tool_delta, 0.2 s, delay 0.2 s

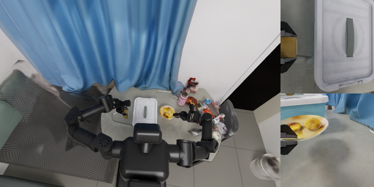R 341 1290 598, -74 58 33, 54 81 -22, 6. L -120 1216 591, 46 89 -3, -8 1 -100, 37. Camera 1410, 1 84 55, 100 -1 0

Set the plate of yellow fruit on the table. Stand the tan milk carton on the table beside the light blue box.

R495547534500499501494 L477503545499500500491
